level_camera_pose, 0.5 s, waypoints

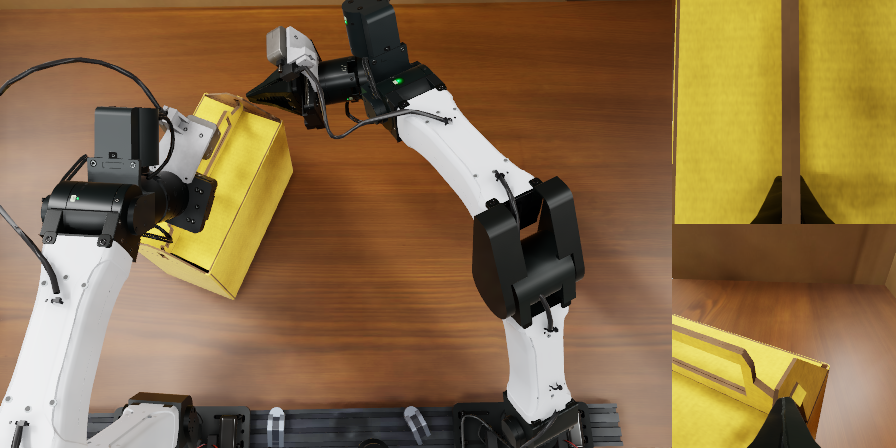R -110 682 406, -97 25 -4, -4 0 100, 0. L -189 711 282, 17 88 45, 93 2 -37, 6. Camera 917, 0 95 31, 100 0 0
R472671351403525496496500600000 L453678321517588545593502463006

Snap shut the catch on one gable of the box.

R470670347403522488488502599000 L453678320517587546593502463000
